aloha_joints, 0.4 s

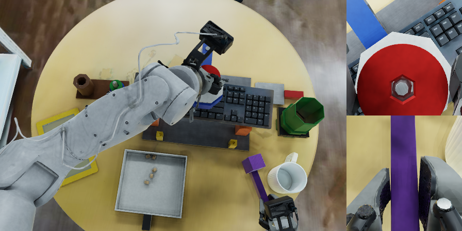R joints -116 -14 59 -123 -38 24 -8, 284 -245 59, 75 34 -57, 41 -91 0, 22. L joints 25 -74 -35 -89 43 23 -65, 560 -23 279, 61 -38 -70, -53 -85 0, 72. Camera 221 22 918, 31 5 -95, 16 -99 0
[0.444, -1.292, -0.602, -1.561, 0.743, 0.399, -1.127, 0.60, -2.023, -0.249, 1.029, -2.140, -0.667, 0.428, -0.142, 0.18]

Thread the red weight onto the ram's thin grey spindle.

[0.465, -1.291, -0.591, -1.552, 0.749, 0.391, -1.104, 0.25, -2.023, -0.249, 1.029, -2.140, -0.667, 0.428, -0.142, 0.00]
